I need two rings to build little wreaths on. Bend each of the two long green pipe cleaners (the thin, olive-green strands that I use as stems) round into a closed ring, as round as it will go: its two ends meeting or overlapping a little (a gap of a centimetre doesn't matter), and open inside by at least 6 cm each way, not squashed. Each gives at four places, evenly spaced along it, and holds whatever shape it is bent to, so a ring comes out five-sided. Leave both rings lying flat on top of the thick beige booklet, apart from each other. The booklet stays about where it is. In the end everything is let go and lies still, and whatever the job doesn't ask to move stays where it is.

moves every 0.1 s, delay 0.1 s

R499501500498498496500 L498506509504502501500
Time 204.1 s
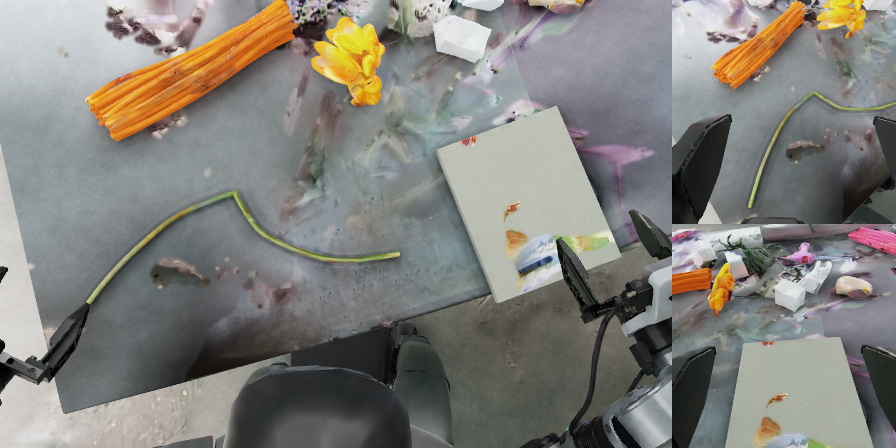C582 R570671271465528589594509534082e558679204 L433651255535557574591496459082e426640183

R498501500496496492500 L495512519508504503500
R493503499494494487495 L493520528512507506495
R489504498493493485495e517486489 L494526532513508508495
R490504498494494489500e515487488 L496522524509506507500
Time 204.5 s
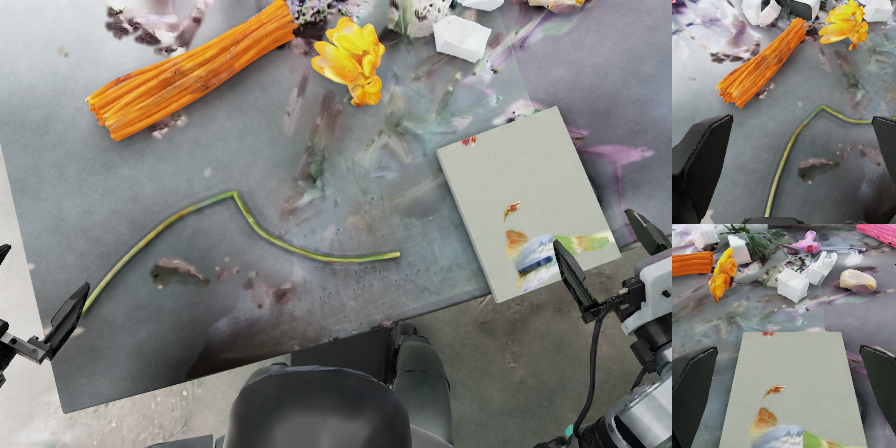C582 R568673271464538585592501539078e561677203 L431656263539548579588505454078e425646186

R484505499494492489500 L498523524509507508500
R479507499494491488500 L499524526510508510500
R472510497492489485494 L502526529512509512493
R469513496491489484494 L505528527510510513493
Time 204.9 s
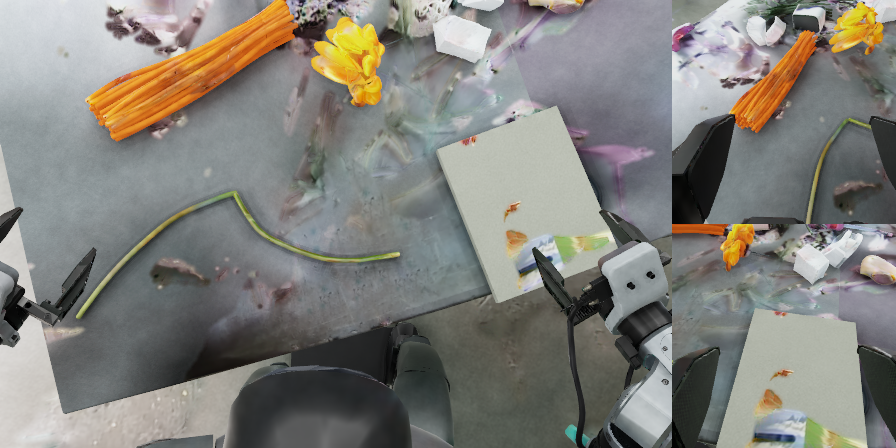C582 R561675270460550577586492550075e565673200 L430663272541540582584519449075e423652191

R466515495491488485494 L510527524509510514493
R464517494491488485500 L512526522508511515500
R476512496494492490500 L510517513505508511500
R476511496495492491500 L512515511504508511500
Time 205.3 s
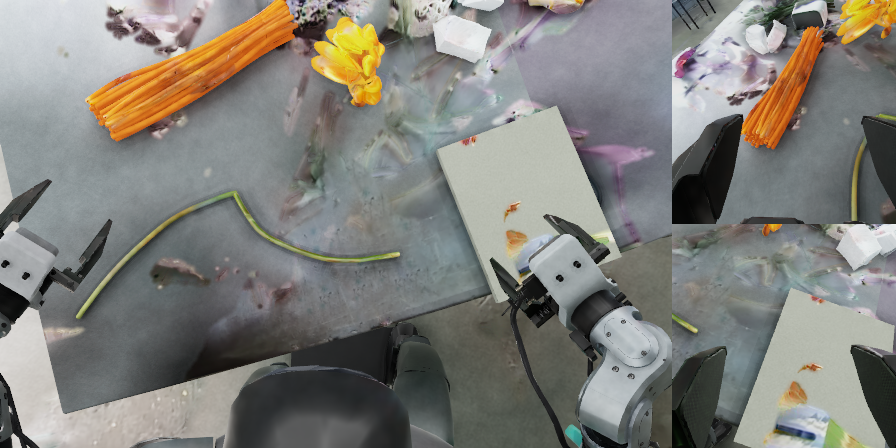C582 R548680268459564564575484564069e569670203 L433672279543539581575535444068e423657196

R473513497494491491500 L516514511505508512500
R476511497495492491500 L515512510504508511500
R474514496494491491493e522469520 L517513507503509512493
R466515493494489492493e519468529 L519513507503510513493
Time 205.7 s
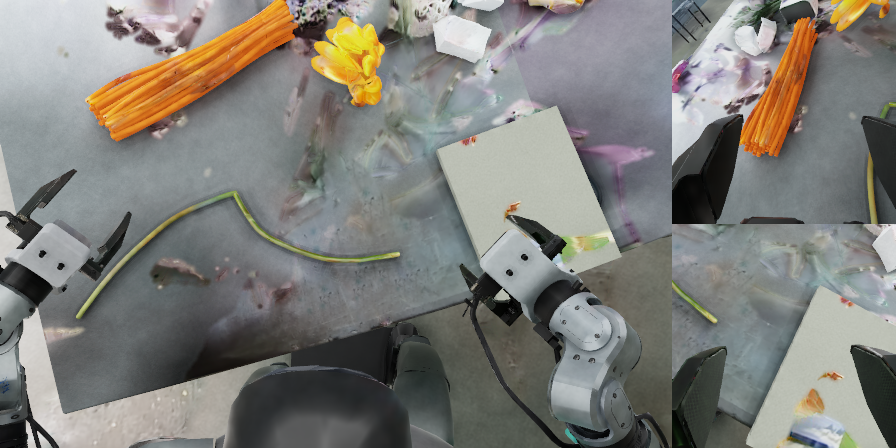C582 R541684269461572557568480571067e573666209 L436677282545541579566544440065e422659199

R467512491494489494500 L518510506503509512500
R467516490492489495500 L522510504501510512500
R468518491492488492500 L526511503501511514500
R474515493493490493500 L525507503501510512500
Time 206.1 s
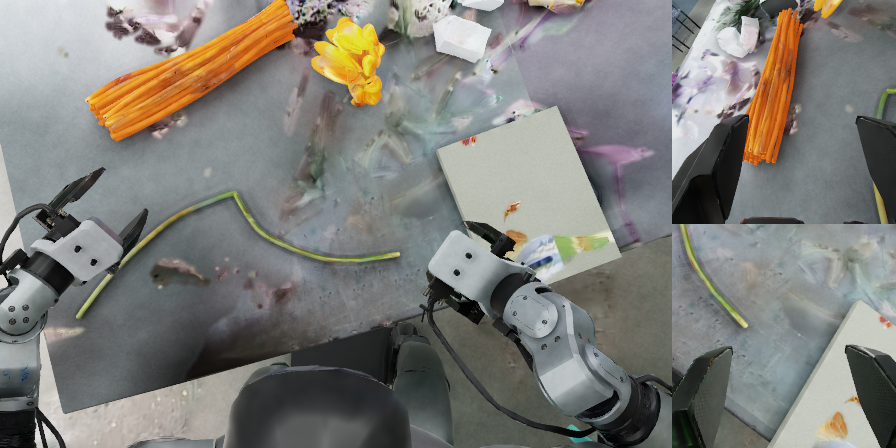C582 R528688267458578546554481582063e575660220 L442682284547547575553553434061e421658202

R476519490492489492495 L527509500500511513494
R475519493492488492495e486494534 L531510499499513514494
R470520494491485492494 L538511496498516516493
R472521493490486493500 L539512494497517515500
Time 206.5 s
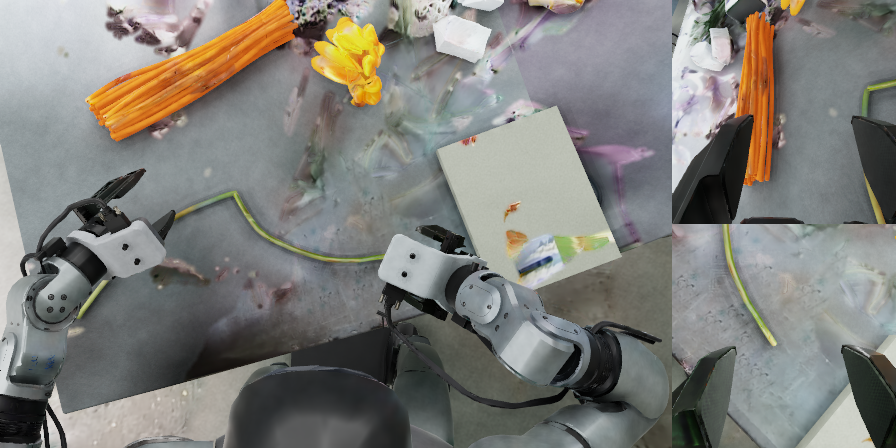C582 R518693265459585532538484591057e569660233 L451687283548556568535559427054e420656207

R477520494491486494500 L540511490495517515495
R480517498493486495500 L541511489494517514500
R483514500494487496495 L541511486493517513500
R486511501495488497495e491481518 L538512484493516512500
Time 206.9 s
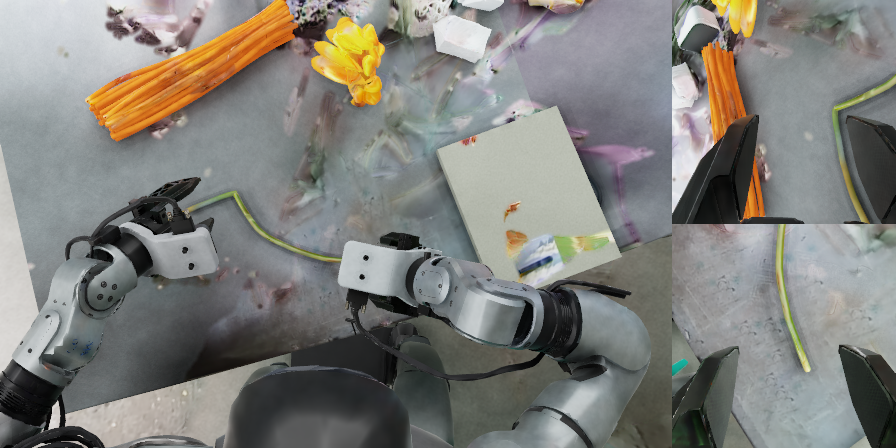C582 R511699262460591515520493598054e565657242 L465689281550567555510559420050e419653215

R490507502497492498500e494484513 L526511485494512509500
R494505502497493499500 L521510486494510508500
R495504502497494500500 L520507488495510506500
R495501505499494500500 L521504489496510506500
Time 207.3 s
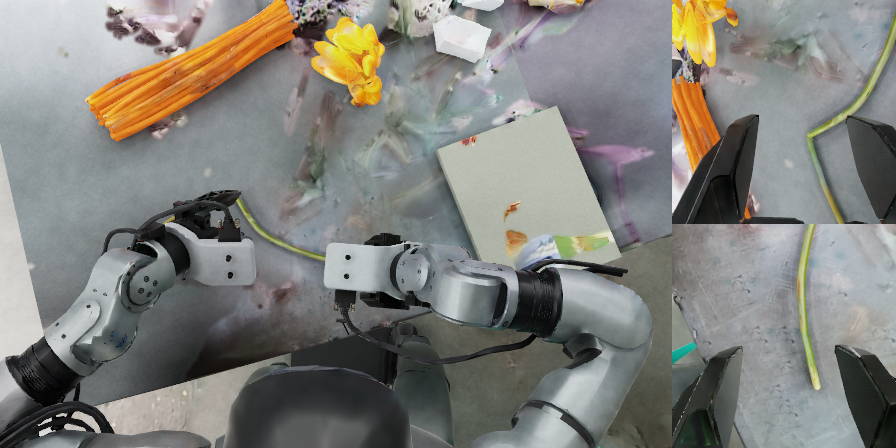C582 R508703261461592504509499600051e563653246 L473692277551574544495553415050e420654222

R496500507500496500500 L516505489496508505500
R497498507501497500500 L512503492498506504500
R496497507501497501500 L510501495499505503494
R496496508502497501500 L509499496500505503494
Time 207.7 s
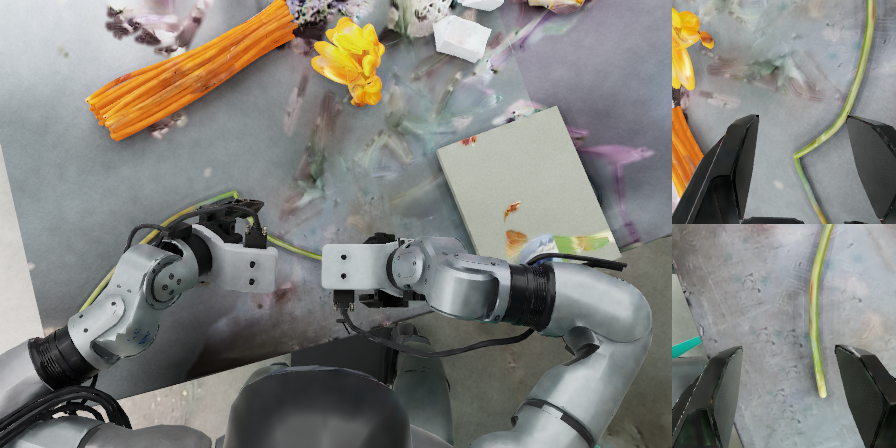C582 R508704260462592500504502600051e562651247 L478695274550579536487548413047e421656226

R497497509502498501500 L510498496500506503500
R497497509502498501500 L509498496500506503500
R497496508502498501500 L510498497500505503500
R498495509503498501500 L508498497500504502500
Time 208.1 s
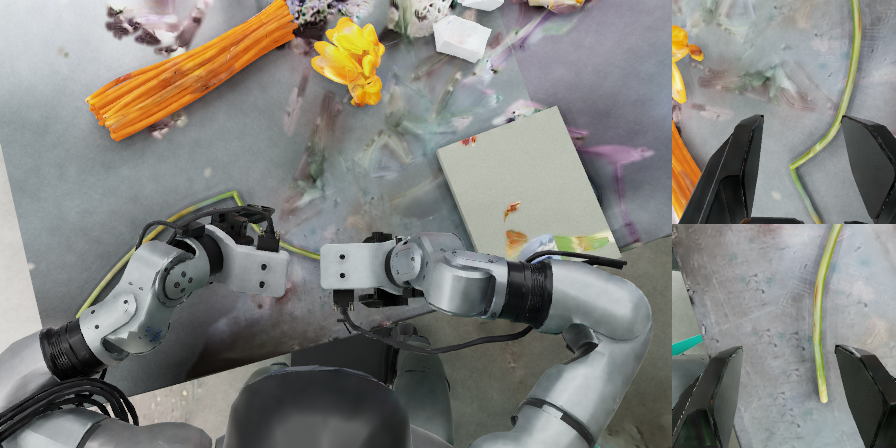C582 R507705260462592497501504600051e562651247 L480695273550581531481545413044e423657229

R498495509503499501500 L505497498501503501500
R498495509503500501500 L502496499502502501500
R498495509503501500500 L502495501503502501500
R498494509504501501500 L502495501503502501500
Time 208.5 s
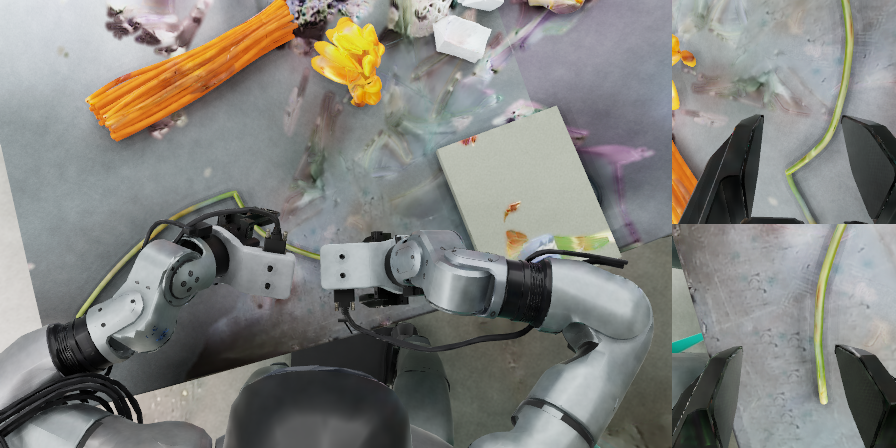C582 R507705261462592496499504600051e562650248 L481696272550582530480544412044e423658230

R498495508503501501500 L502495502503502500500
R498496505 L501496501
R498498503 L501497501
R499499502 L500497501
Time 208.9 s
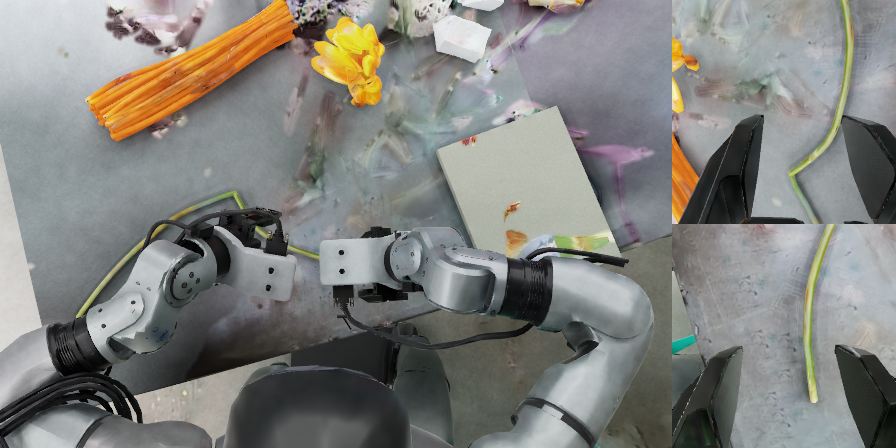C582 R507704262461592498500502600051e562650248 L482695272550581530479545413044e423657230

hold
hold
hold
hold
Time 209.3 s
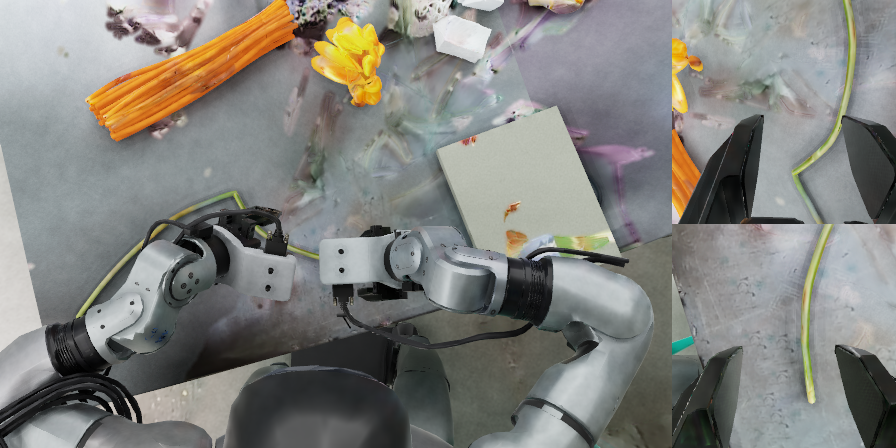C582 R507704262461592499500501600051e562650248 L482694272550581531479546414044e423657230

hold
R498502501
R497504502
R496505503
R497507502500500499493
R497507502500500499493
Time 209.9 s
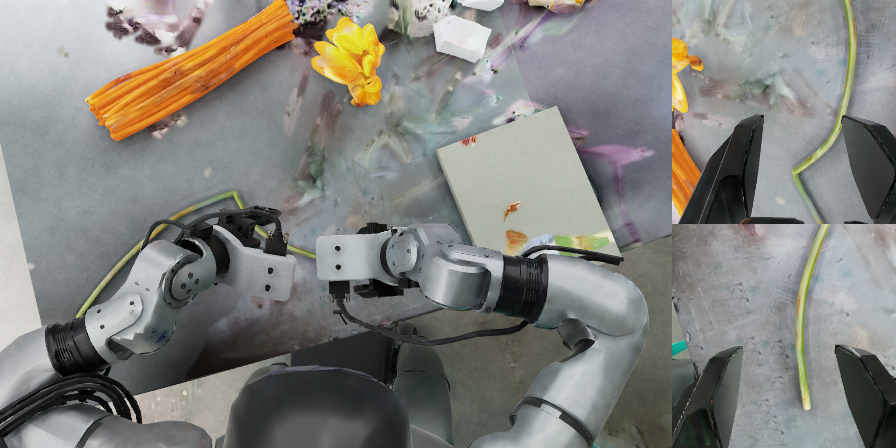C582 R505705264461592499500501600048e561651248 L482694272550581531479546414044e423657230

R498507502
R498507502
R497507502
R497507502
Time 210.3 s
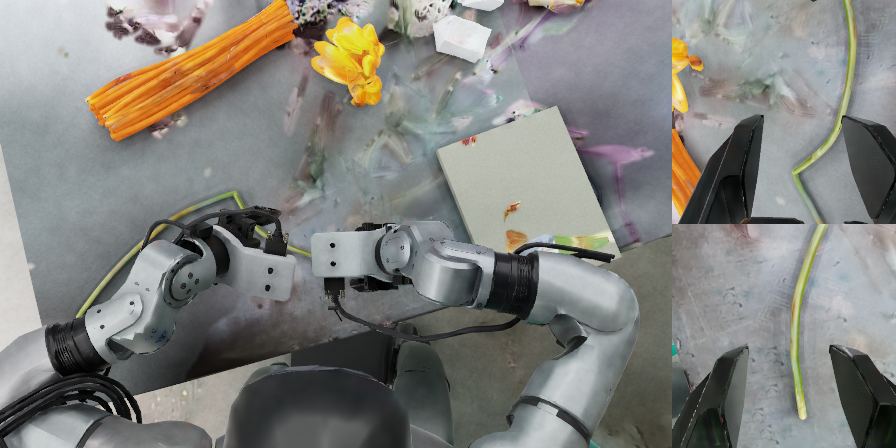C582 R504706265461592500500501600045e559652249 L482694272550581531479546414044e423657230

R498508502499500499493
R498508502499500499493
R498507501
R498507501
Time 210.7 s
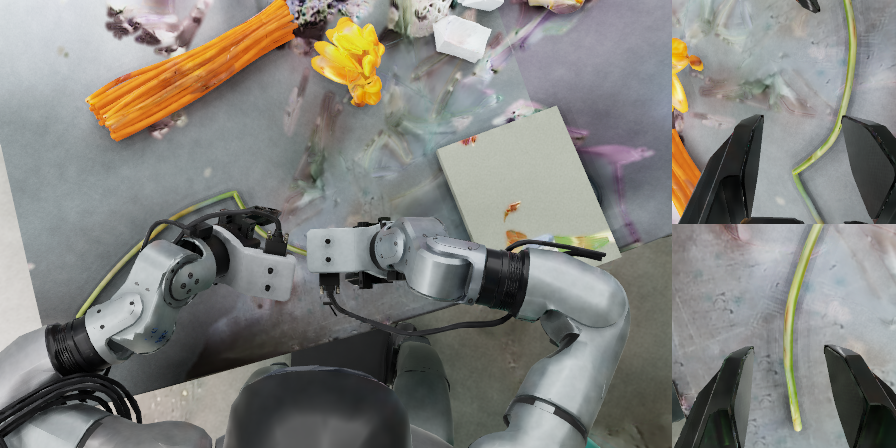C582 R503709266461592500501501600038e557653250 L482694272550581531479546414044e423657230

R497507501
R498508501
R499508500500500499492
R499509500500500500492
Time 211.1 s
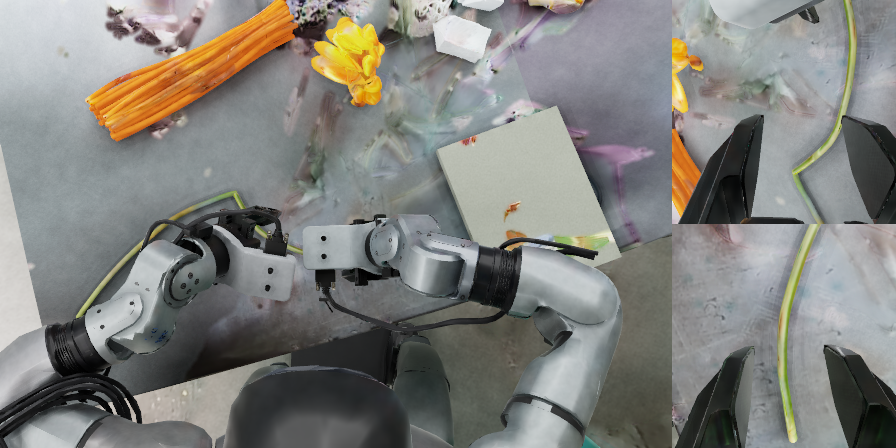C582 R502710267461592500501500600035e556654250 L482694272550581531479546414044e423657230

R499509498499499500495
R500510499
R501510497
R501511497
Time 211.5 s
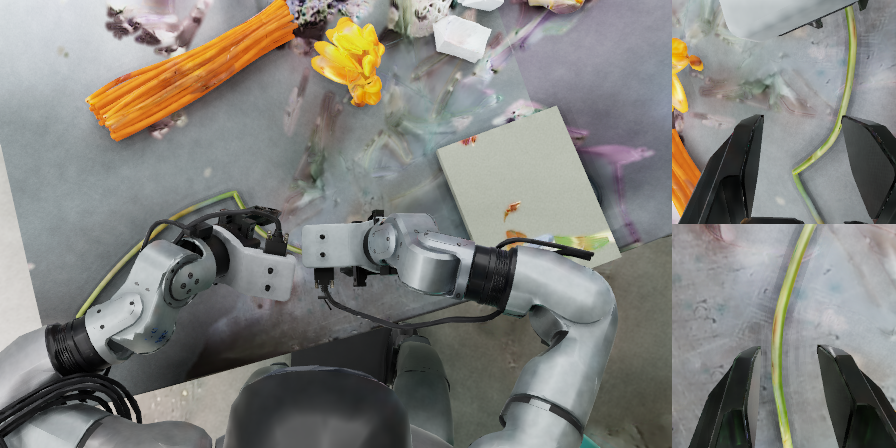C582 R502713268461592500501500600030e556655250 L482694272550581531479546414044e423657230

R501511496
R501511497
R501511496
R501511497
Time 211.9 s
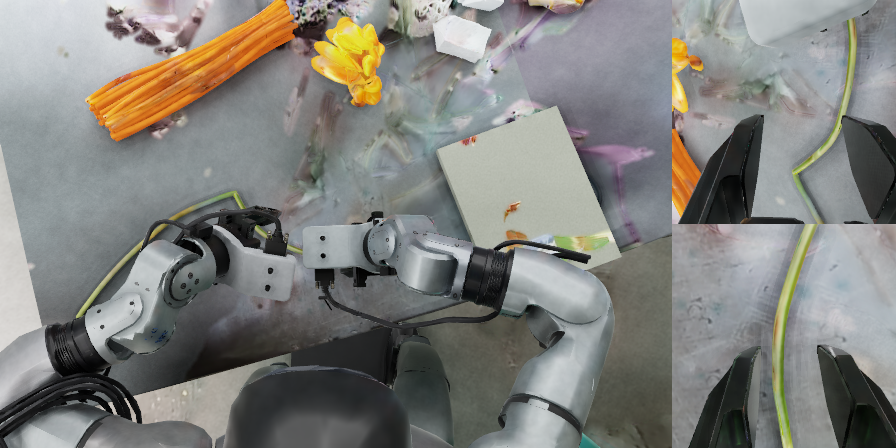C582 R502716268461592500501500600030e555656249 L482694272550581531479546414044e423657230

R501511496
R501511497
R501511496
R500508497
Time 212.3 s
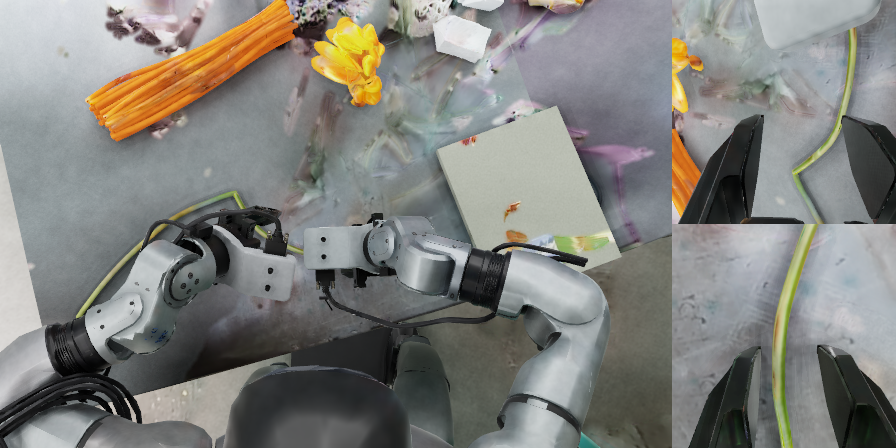C582 R501718268460592500500500600030e555658249 L482694272550581531479546414044e423657230

R500500500500500500500
R500500500
hold
hold
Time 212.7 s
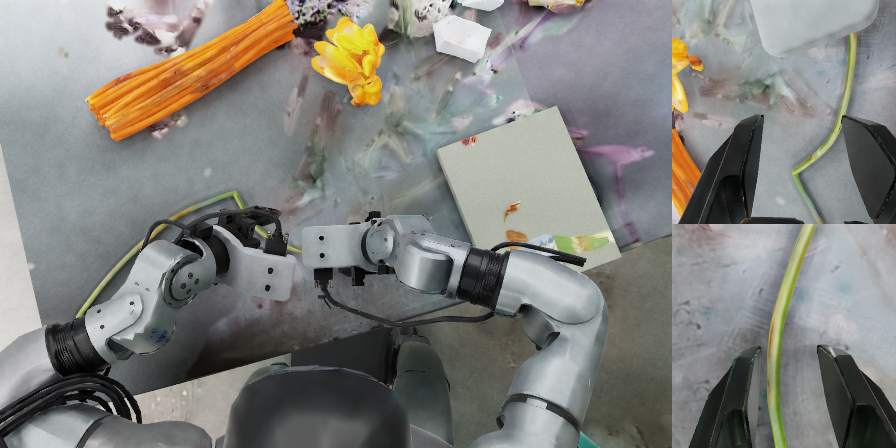C582 R501718268460592500500500600030e555658249 L482694272550581531479546414044e423657230

hold
hold
R504501496499500500495
R507500494498499499495
R506501494498499499471
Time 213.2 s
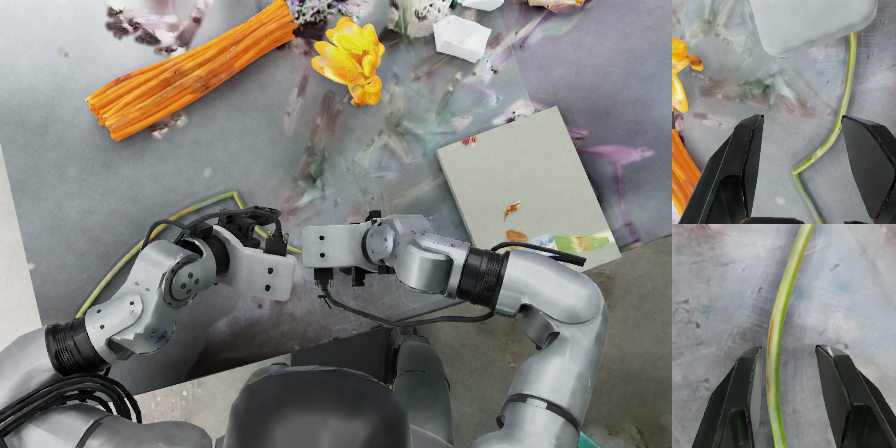C582 R502718268460592501500499600026e555657249 L482694272550581531479546414044e423657230

R502502494498499499474
R503489497499499499487
R504476499
R509468504499494500500 L501501500
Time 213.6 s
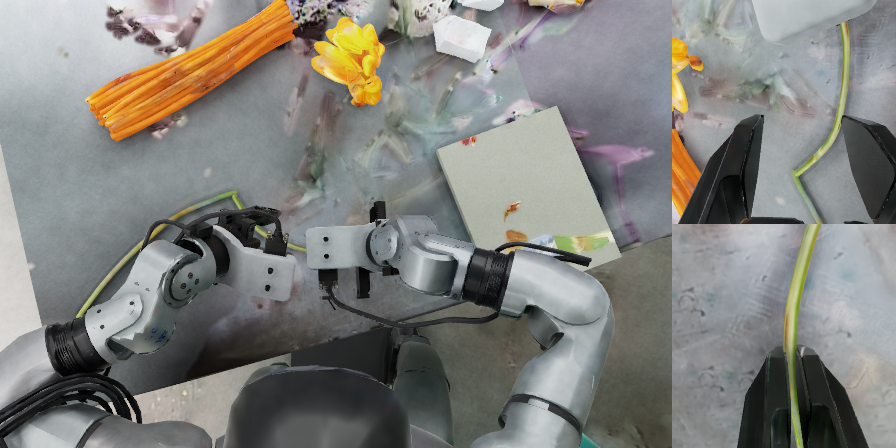C582 R503715268462592500499500600003e556655249 L482694272550581531479546414044e423657230

R511470508499491501500
R513476508499489501497
R509485505499491500497
R510491506499492500497 L500501500
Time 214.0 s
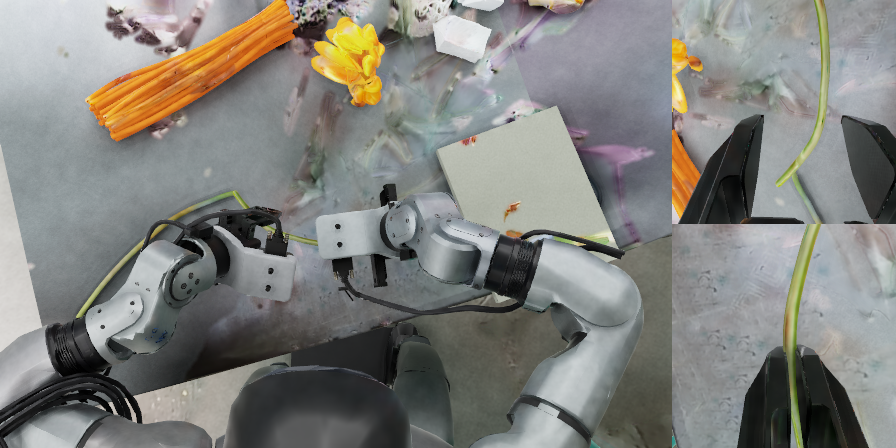C582 R507705271461592495489501599003e559648250 L482694272550581531479546414044e423657230

R511495507500492500497 L500502501
R512497509500492500497
R510497508500493500497 L500502500
R509498507501494500497
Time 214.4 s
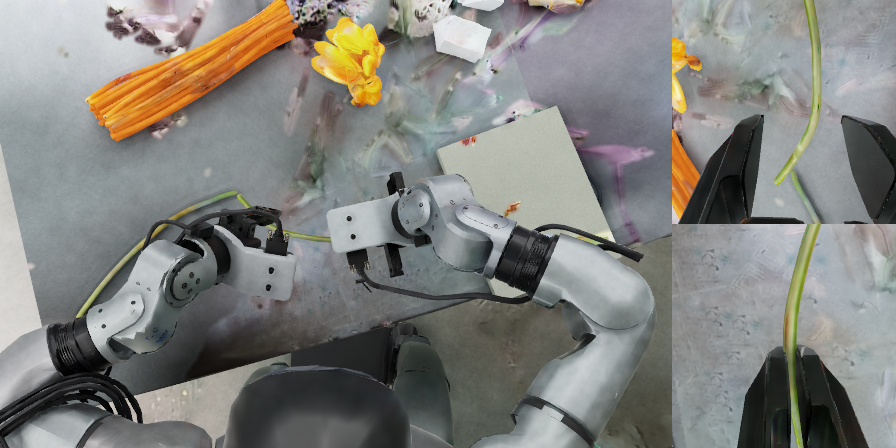C582 R510704273462592490481502598003e561646250 L482695272550581531479546414044e423658230

R509498506501495499497 L500502500
R507498505501496499497 L500502499
R507498505500494500497 L500504499
R507499505500491500497 L500506499
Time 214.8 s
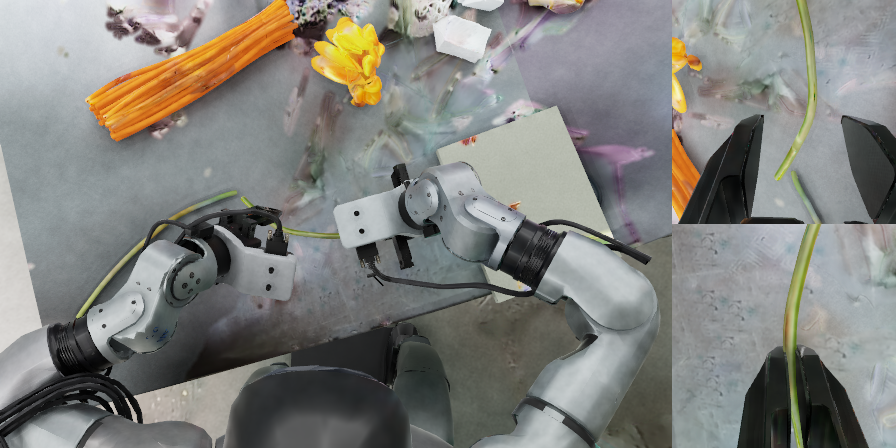C582 R512703274462592488475502597003e561645250 L482695272550581531479546414044e423658230

R507499505500493500497 L500505500
R504500503501496500497 L500503500
hold
hold
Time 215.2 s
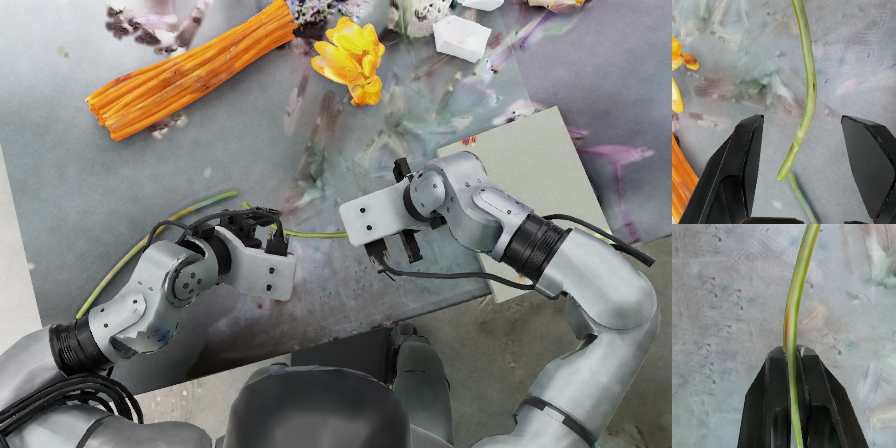C582 R513703275462592486469501595003e561645250 L482696272550581531479546414044e423658230

R502500500
R502500500
hold
hold
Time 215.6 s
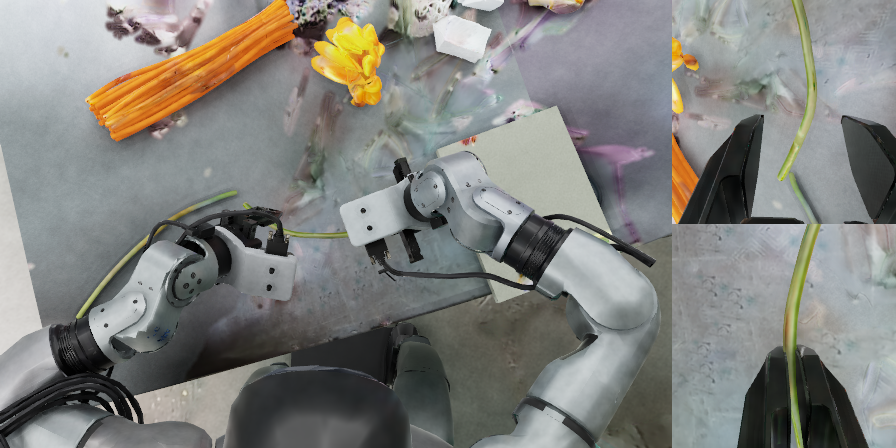C582 R513703275462592487469501595003e561645250 L482696272550581531479546414044e424659230

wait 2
L506509501500499501490
L512519503500499501490
L515525506500499501488
L511526507500499502493
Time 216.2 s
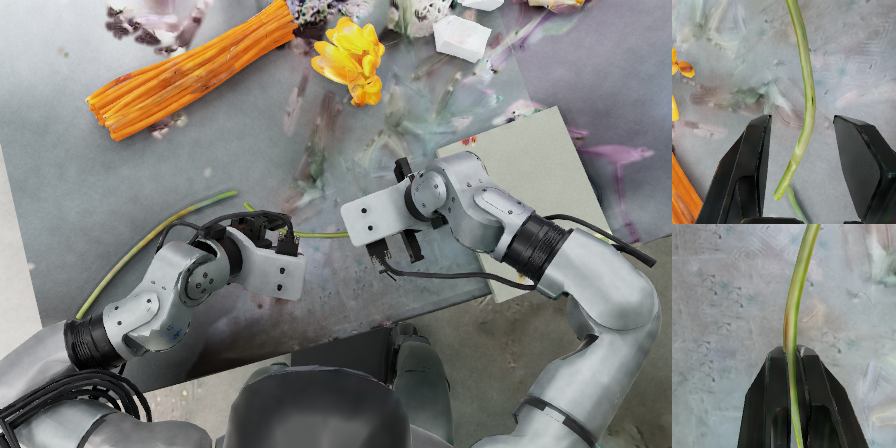C582 R513703275463592487469501595003e561645250 L486701273551581531479546414032e426662232

L507518506
L502509503500499502471
R500500500500500499497 L499503502500500501472
R500500499500496500497 L500499500500505500485
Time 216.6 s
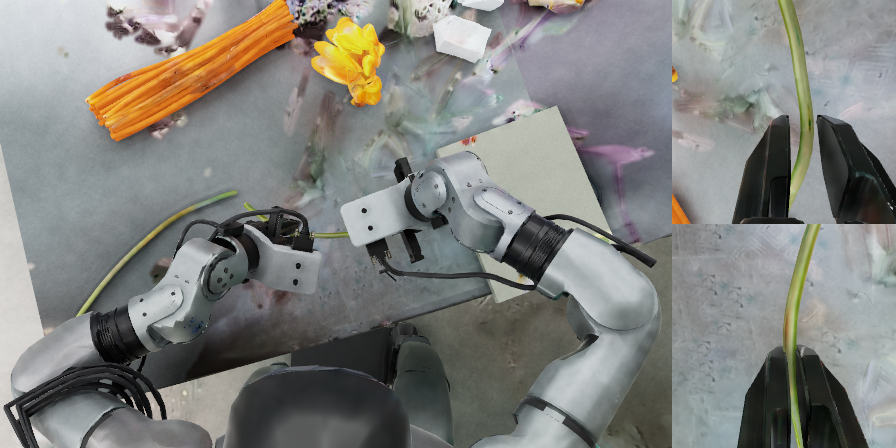C582 R513703275463592486468501595003e561645250 L488706274549581531479546414004e428665233

R500500499499491501497 L501499498500510499500
R498500498499484502497 L501498497499515498500
R498501497499480502497 L502498496499518497500
R498501496499478502497 L502497496498519497497
